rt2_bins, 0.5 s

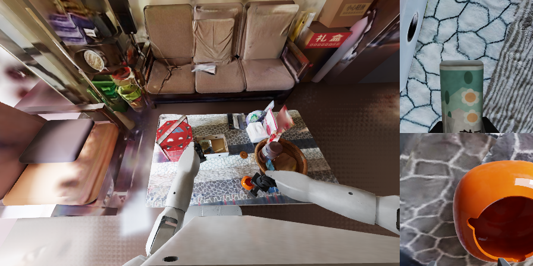R 292 -296 100, 1 -1 -100, 72 70 0, 36. L 459 61 117, -2 -20 -98, -92 -38 9, 23. Base. Camera 158 59 997, 52 1 -86, -1 -100 -2

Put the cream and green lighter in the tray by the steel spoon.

0 128 128 128 128 128 128 148 154 99 120 129 134 109 210 128 128 128
